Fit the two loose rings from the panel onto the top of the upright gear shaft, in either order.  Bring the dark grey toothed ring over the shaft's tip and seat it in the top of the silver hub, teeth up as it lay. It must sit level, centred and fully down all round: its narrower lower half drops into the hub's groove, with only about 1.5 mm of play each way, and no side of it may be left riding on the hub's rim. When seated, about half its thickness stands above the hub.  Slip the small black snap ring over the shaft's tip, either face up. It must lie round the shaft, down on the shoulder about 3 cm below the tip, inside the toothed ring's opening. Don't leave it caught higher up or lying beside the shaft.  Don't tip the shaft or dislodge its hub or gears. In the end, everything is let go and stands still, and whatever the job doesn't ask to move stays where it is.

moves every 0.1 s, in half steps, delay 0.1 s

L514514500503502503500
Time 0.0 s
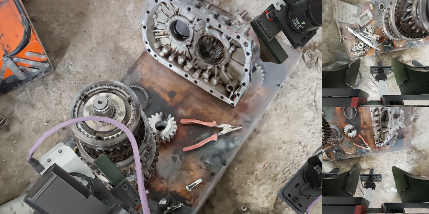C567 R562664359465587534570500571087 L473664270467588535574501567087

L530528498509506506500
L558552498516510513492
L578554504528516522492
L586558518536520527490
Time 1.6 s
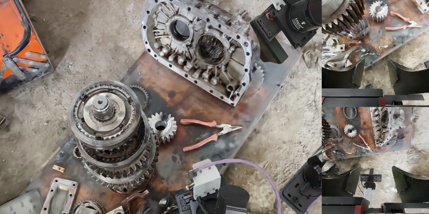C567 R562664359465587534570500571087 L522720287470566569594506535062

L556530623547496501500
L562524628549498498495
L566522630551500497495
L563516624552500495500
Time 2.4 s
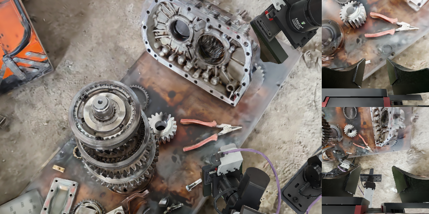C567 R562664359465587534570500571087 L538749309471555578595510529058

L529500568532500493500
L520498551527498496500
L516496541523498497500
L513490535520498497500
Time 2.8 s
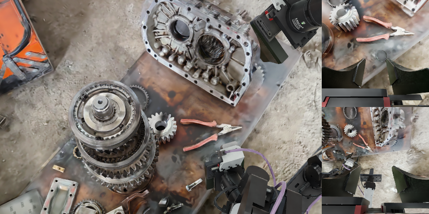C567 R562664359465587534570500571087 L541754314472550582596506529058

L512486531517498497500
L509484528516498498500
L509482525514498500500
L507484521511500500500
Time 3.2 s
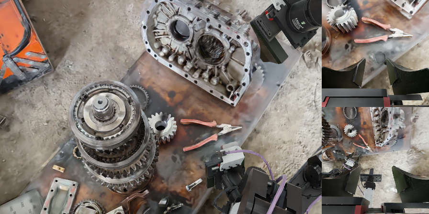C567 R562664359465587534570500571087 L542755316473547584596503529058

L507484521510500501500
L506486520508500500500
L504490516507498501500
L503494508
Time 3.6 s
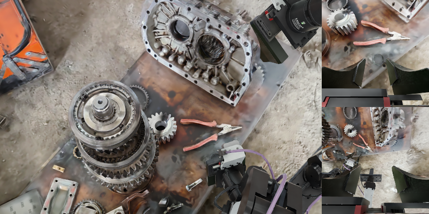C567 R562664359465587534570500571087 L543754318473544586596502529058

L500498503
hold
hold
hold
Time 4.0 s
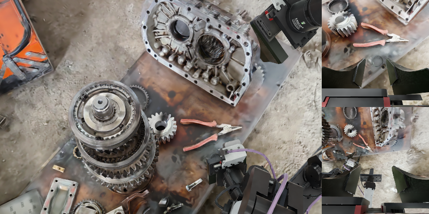C567 R562664359465587534570500571087 L543753319472542586595502530058

hold
L501512504
L504524507
L504534507
L504534507
L504526507
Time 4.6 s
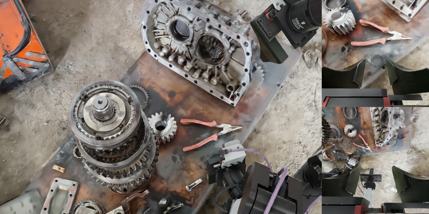C567 R562664359465587534570500571087 L543757319472543586595503530058

L504518507
L504510504
L503506503
L501506501
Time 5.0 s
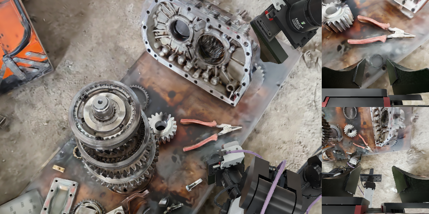C567 R562664359465587534570500571087 L543762320472543586595503530058

L503508500
L501508499
L501510496
L500510494
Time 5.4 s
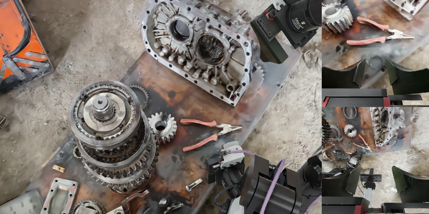C567 R562664359465587534570500571087 L543762321472541587595502530058

L500510494
L501510493
L501510493
L501510493
L500510492
L501510493
L500508494
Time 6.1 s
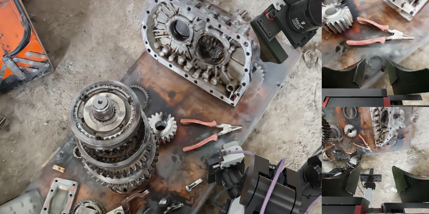C567 R562664359465587534570500571087 L543762321472541587595501531058

L500508494
L500508494
L500508494
L499508493
L500508494
L500508494
L500508494
L500508494
L499508493
L499506496
L499506496
L499504496
L499504496
L499504496
L499504496
L499504496
L499504496
L500506494499502499500
L499506493499502496500
L499506493499502496494
L500504494499502496494
L500504497500502497488
L500504497500502497488
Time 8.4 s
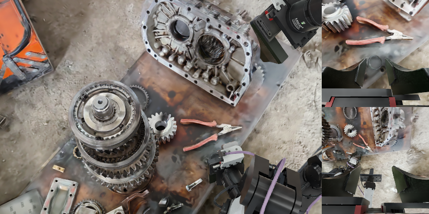C567 R562664359465587534570500571087 L544762321472541587595500531051

L499504496500502497488
L501504496500502497488
L503504497499502499488
L504504499499502499488
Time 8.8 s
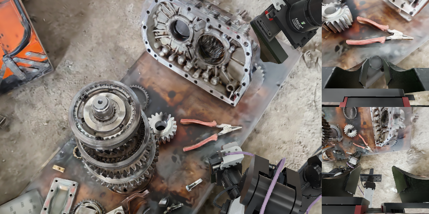C567 R562664359465587534570500571087 L544762321472540587595500531041

L503504497499502499494
L503504497499502499494
L501500499499502499494
L501496499499502499504
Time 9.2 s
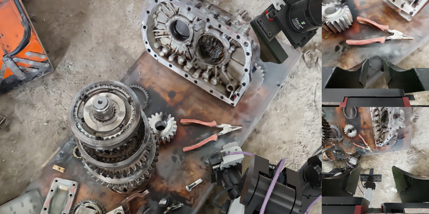C567 R562664359465587534570500571087 L544762321472540587595500531041

L501488499
L503480497
L503468497
L501456501
L501440507
L502426513508498497500
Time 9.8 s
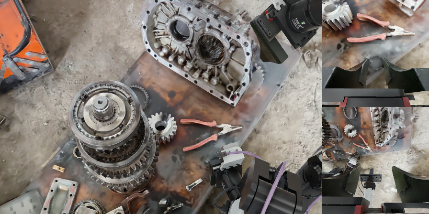C567 R562664359465587534570500571087 L544762318473545585596503529041

L503416520513496496500
L506406531520496494500
L506412534521494493500
L503422531521494493500
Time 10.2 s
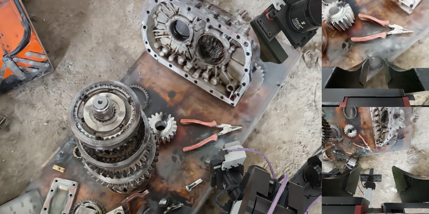C567 R562664359465587534570500571087 L543757316474550583596506527041

L503434528521494493500
L503440531523494491500
L506440534525494491500
L506436537527494490500
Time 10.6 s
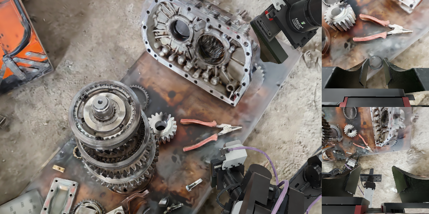C567 R562664359465587534570500571087 L543756315474552582596507526041

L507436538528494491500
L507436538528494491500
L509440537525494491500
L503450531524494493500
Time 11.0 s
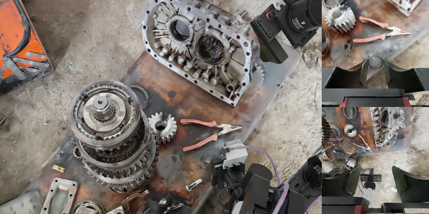C567 R562664359465587534570500571087 L544753316475550583596505526041

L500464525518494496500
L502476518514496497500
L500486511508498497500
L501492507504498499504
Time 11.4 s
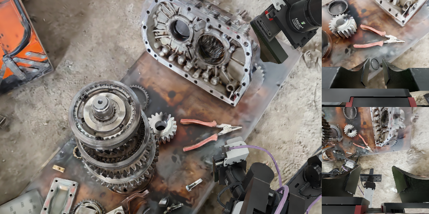C567 R562664359465587534570500571087 L544749319474544586596501529035

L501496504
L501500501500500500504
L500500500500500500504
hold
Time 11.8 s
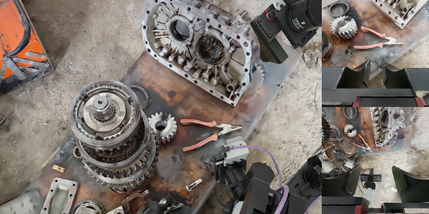C567 R562664359465587534570500571087 L544748319473543586596500529028

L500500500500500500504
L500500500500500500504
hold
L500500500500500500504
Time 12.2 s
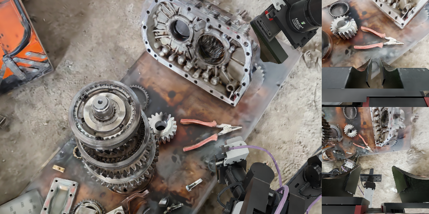C567 R562664359465587534570500571087 L544748319473543586596500529020

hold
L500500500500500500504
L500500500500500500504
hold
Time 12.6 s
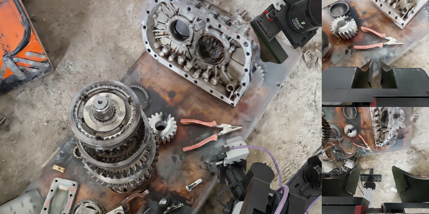C567 R562664359465587534570500571087 L544748319473543586596500529013

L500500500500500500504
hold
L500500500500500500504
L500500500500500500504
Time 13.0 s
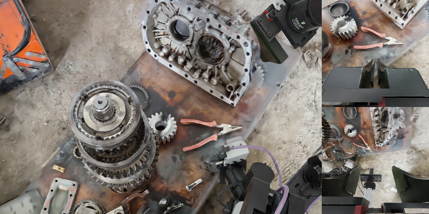C567 R562664359465587534570500571087 L544748319473543586596500529006

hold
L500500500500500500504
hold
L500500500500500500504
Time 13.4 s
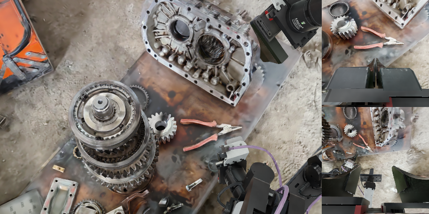C567 R562664359465587534570500571087 L544748319473543586596500529000

hold
L500504497500496500514
L499508496497492500509
L496516490496482499522
L493528485492474500514
L491540475487468502528
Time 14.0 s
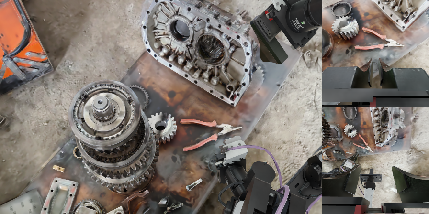C567 R562664359465587534570500571087 L544747320469541586594498535019

L483550466483464506518
L478554462482468507518
L476556459479474510508
L474552461479480510508
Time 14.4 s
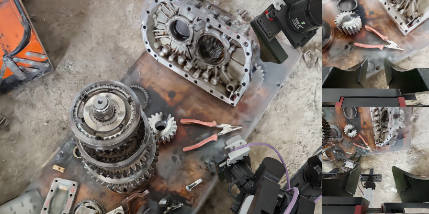C567 R562664359465587534570500571087 L545748320459542581588495548047

L478546465480486509500
L481540470482490510500
L484538470482494510500
L487536473483498511500
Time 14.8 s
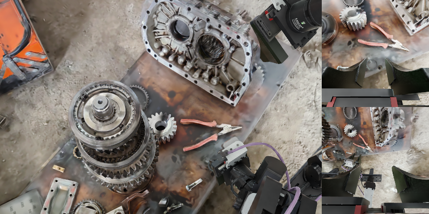C567 R562664359465587534570500571087 L543750318453544577584495554052

L487534473483498511500
L488534475485500510500
L487532476485500510500
L490526479486500509500
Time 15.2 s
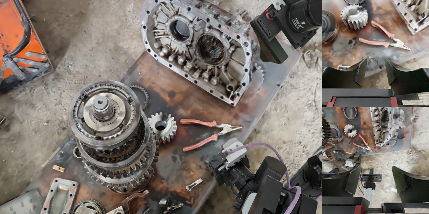C567 R562664359465587534570500571087 L543752317452545576584497555052

L491516486490500507500
L496508493496500504500
L497504497
hold
